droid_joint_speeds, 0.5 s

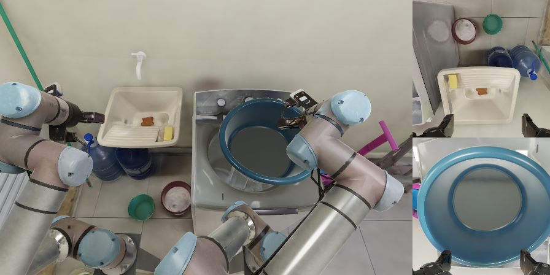R joints 45 -127 110 -94 -71 -41, 370 -360 1311, 48 -1 -88, 1 100 -1, 88. L joints 72 -127 112 -104 -82 -15, 375 358 1310, 49 -1 -87, 0 100 -1, 88. Camera -92 -37 1941, 54 -2 -84, 1 -100 3

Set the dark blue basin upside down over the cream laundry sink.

[-0.30, 0.31, -0.22, 0.19, 0.13, 0.28, 0.00, -0.26, 0.36, -0.09, -0.09, -0.21, -0.05, 0.00]
